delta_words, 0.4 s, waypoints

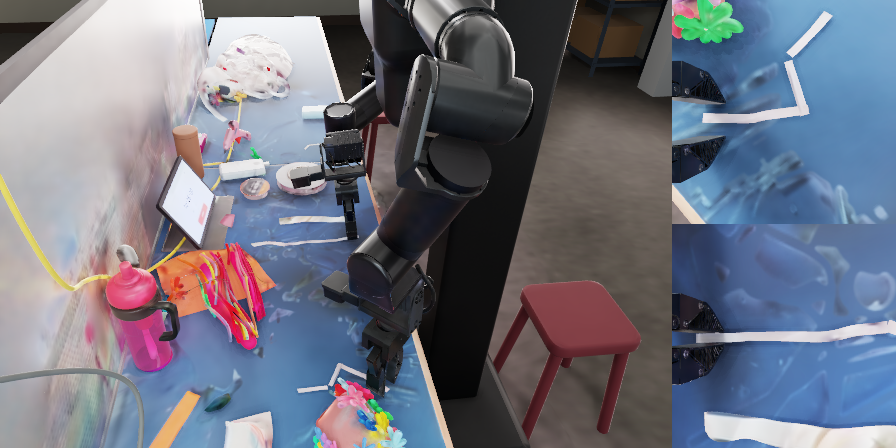R 43 793 1064, 12 99 0, -6 0 100, 10. L 91 803 613, 1 100 0, 61 -1 79, 33. Camera 815, 0 58 81, 100 0 0

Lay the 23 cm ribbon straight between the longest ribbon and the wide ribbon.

R right 0 close 6 L left 1 up 3 near 1 tipleft 1 close 16
